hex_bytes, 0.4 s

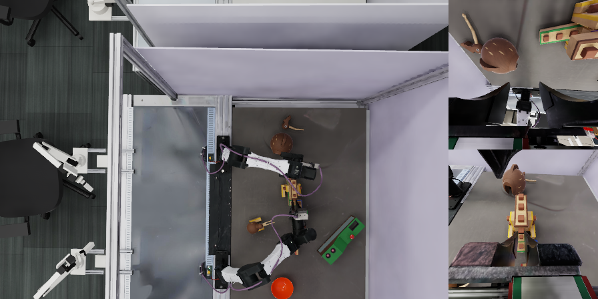R 304 1892 -221, -6 26 96, 100 -1 6, 13. L 242 1851 -27, 8 99 13, -10 13 -99, 67. Camera 2009, -3 100 2, 100 3 0

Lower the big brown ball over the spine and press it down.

800800800800800800FFF7AD7098288C77DFB663DC
